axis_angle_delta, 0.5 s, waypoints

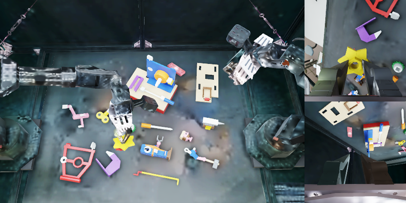R 166 -268 256, 41 47 -79, -78 63 -3, 23. L -26 61 143, -51 -8 -86, 82 24 -51, 26. Camera -313 -21 961, 45 -1 -89, -1 -100 1

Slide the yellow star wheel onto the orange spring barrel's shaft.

right position: -5.0 3.2 1.5; rotation: -0.45 -0.48 0.76 16.0; gripper: 2.2
left position: -3.0 -3.7 5.5; rotation: -0.58 0.46 -0.67 18.1; gripper: 0.0
